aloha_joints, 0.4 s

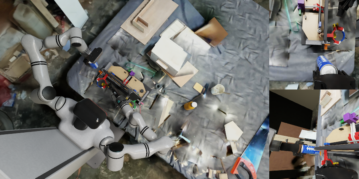R joints 41 78 -155 -120 5 15 128, 265 74 144, 27 86 -43, 10 -47 -88, 0. L joints -56 -50 122 93 -100 -95 -318, 308 279 170, -1 1 -100, -100 -6 1, 53. Camera 179 -200 1321, 14 11 -98, 63 -78 0
[-0.982, -0.869, 2.125, 1.629, -1.741, -1.656, -5.557, 0.82, 0.719, 1.355, -2.699, -2.086, 0.085, 0.266, 2.234, 0.00]

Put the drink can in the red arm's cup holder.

[-1.105, -0.818, 2.076, 1.646, -1.846, -1.759, -5.653, 0.19, 0.732, 1.321, -2.682, -1.934, 0.100, -0.058, 2.239, 0.00]
